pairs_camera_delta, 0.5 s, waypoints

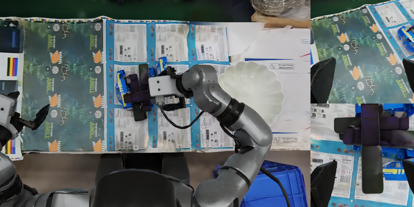R 19 -30 765, -51 17 84, -14 -98 12, 80. L -310 -6 664, 30 -65 70, 93 37 -6, 80. Camera 872, 5 -12 -99

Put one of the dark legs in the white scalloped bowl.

R: position x=-24 y=+3 z=+33 rotation rx=+0.7 ry=+0.1 rz=+0.0 grip=-30
